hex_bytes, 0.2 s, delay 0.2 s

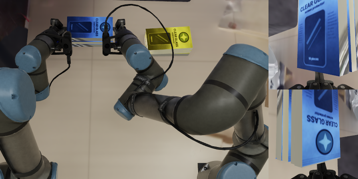R -4 1159 585, -27 68 68, -1 -71 71, 0. L -209 1157 578, 24 68 69, 2 71 -71, 0. Camera 1236, 6 96 28, 100 -6 0

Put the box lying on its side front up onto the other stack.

7E77F9808800800800FF27E480C804800800800FFD
